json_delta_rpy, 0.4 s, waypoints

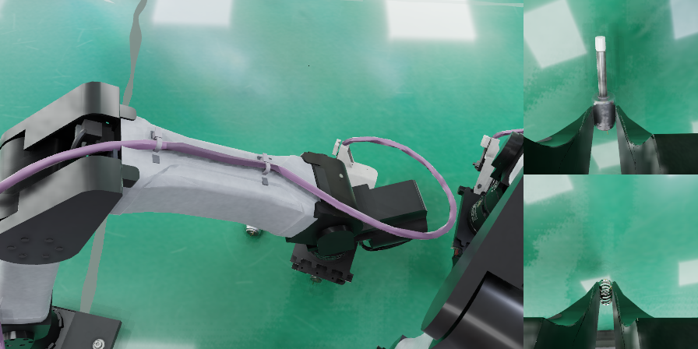R 207 -323 42, 9 0 -100, -13 -99 -1, 11. L 167 -128 38, 34 -5 -94, -14 -99 0, 21. Camera -93 -99 702, 51 11 -86, 21 -98 0

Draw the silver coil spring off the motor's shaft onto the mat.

{"right": {"position": {"x": -14.1, "y": -8.8, "z": -19.9}, "rotation": {"roll": -0.5, "pitch": 1.5, "yaw": 0.6}, "grip": 0.05}, "left": {"position": {"x": -2.5, "y": -2.7, "z": -14.5}, "rotation": {"roll": 0.4, "pitch": -1.0, "yaw": 1.0}, "grip": 0.09}}
